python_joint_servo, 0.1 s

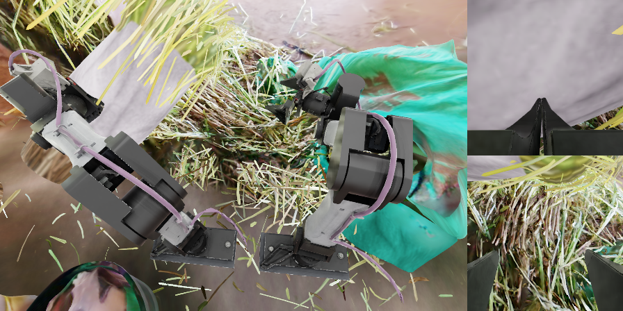R joints -9 101 42 53 -72 -15, 399 -47 282, 45 89 -3, 88 -44 18, 87. L joints 57 85 64 -14 37 -4, 303 425 330, 86 23 -46, 43 -81 40, 0. Camera -85 2 842, 45 8 -89, 10 -99 -4
right.servo_j([-0.157, 1.758, 0.735, 0.933, -1.256, -0.261])
right.gripper.move(0.087)
left.servo_j([1.000, 1.485, 1.119, -0.239, 0.639, -0.069])
left.gripper.move(0.000)

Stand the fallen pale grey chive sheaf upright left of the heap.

right.servo_j([-0.187, 1.768, 0.770, 0.943, -1.321, -0.251])
left.servo_j([0.992, 1.506, 1.070, -0.254, 0.589, -0.036])
